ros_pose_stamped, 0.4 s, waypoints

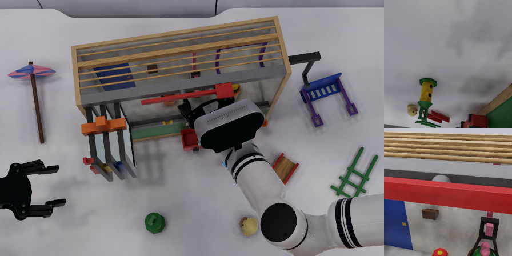R 451 -13 122, 79 35 -50, 40 -92 1, 53. L 281 240 142, 21 -84 -50, 95 30 -10, 54. Camera 156 4 868, 30 0 -96, -1 -100 0
right_pose: {position: {x: 0.4510, y: -0.0125, z: 0.1217}, orientation: {x: -0.847, y: -0.180, z: -0.490, w: 0.100}}
right_gripper: {position: 0.0526}
left_pose: {position: {x: 0.2812, y: 0.2396, z: 0.1420}, orientation: {x: 0.494, y: 0.713, z: -0.329, w: 0.374}}
left_gripper: {position: 0.0537}

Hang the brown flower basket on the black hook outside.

right_pose: {position: {x: 0.4611, y: -0.0068, z: 0.1155}, orientation: {x: -0.847, y: -0.181, z: -0.490, w: 0.101}}
right_gripper: {position: 0.0534}
left_pose: {position: {x: 0.2811, y: 0.2396, z: 0.1419}, orientation: {x: 0.494, y: 0.713, z: -0.328, w: 0.374}}
left_gripper: {position: 0.0540}
